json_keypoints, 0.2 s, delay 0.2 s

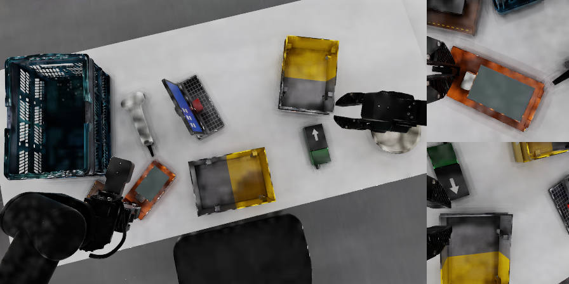R 461 -320 139, 31 31 -90, 91 -36 20, 24. L 358 268 48, 1 0 -100, -48 -88 -1, 11. Camera 384 24 853, 11 -2 -99, -25 -97 -1
{"right": {"points": [423.3, -357.3, 246.9, 440.8, -312.4, 134.9, 480.9, -327.9, 143.5]}, "left": {"points": [357.2, 267.5, 168.1, 350.5, 254.4, 48.0, 365.4, 281.5, 48.2]}}

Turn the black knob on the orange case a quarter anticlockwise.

{"right": {"points": [423.2, -356.8, 246.6, 441.0, -311.8, 134.7, 480.6, -327.2, 143.2]}, "left": {"points": [358.4, 270.5, 166.7, 358.7, 255.7, 46.7, 358.0, 285.5, 46.7]}}
